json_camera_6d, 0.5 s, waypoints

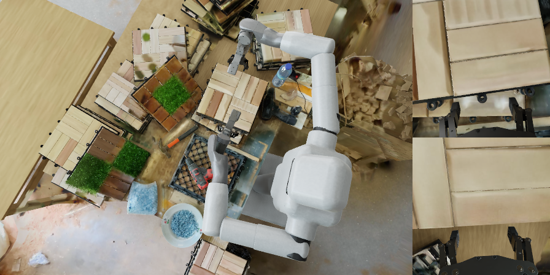R 162 -372 1429, -7 32 95, -93 -36 6, 72. L 113 -45 1376, 22 -30 93, 90 42 -8, 72. Camera 1470, 0 -16 -99
{"right": {"position": [0.162, -0.372, 1.429], "rotation": [-0.364, 0.875, -0.320, -0.929, -0.365, 0.059], "gripper": 0.072}, "left": {"position": [0.113, -0.045, 1.376], "rotation": [0.366, -0.857, -0.362, 0.905, 0.419, -0.076], "gripper": 0.072}}

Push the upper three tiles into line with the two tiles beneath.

{"right": {"position": [0.216, -0.370, 1.428], "rotation": [-0.370, 0.873, -0.317, -0.927, -0.370, 0.062], "gripper": 0.072}, "left": {"position": [0.076, -0.041, 1.376], "rotation": [0.367, -0.858, -0.359, 0.905, 0.418, -0.075], "gripper": 0.072}}
